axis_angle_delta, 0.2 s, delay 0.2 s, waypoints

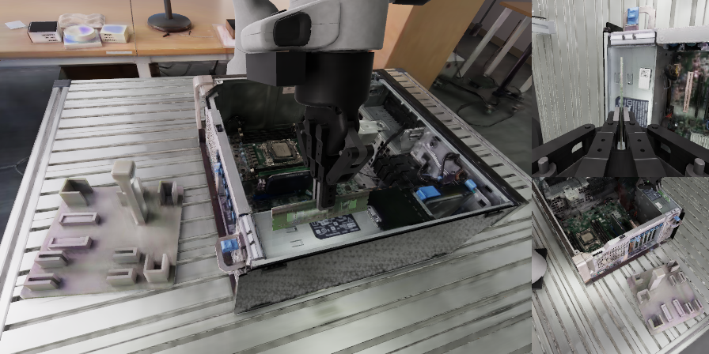R 492 187 216, 38 21 -90, -79 -43 -44, 2. Camera 713 127 466, -67 -4 -74, -19 97 12

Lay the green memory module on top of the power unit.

position: 0.4 0.4 -1.5; rotation: 0.27 -0.95 -0.14 1.1; gripper: 0.0
